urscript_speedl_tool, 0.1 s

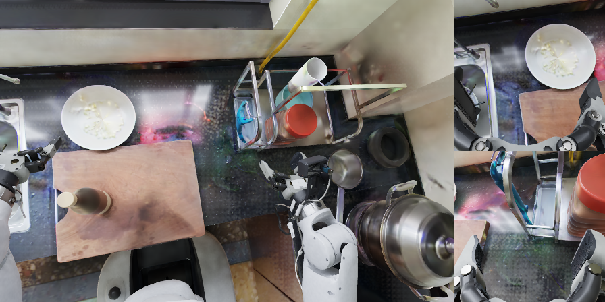R 288 638 106, -31 39 87, 95 21 24, 108. L -304 626 130, 0 56 83, 100 -1 1, 121. Camera 847, 22 96 18, 98 -22 0

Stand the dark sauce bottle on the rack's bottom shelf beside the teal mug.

speedl(in_tool([-0.054, -0.137, 0.007, 0.42, 0.06, -0.20]), a=5) # right
rq_move(37) # right
speedl(in_tool([0.000, 0.000, 0.000, 0.00, 0.00, 0.00]), a=5) # left
rq_move(0) # left
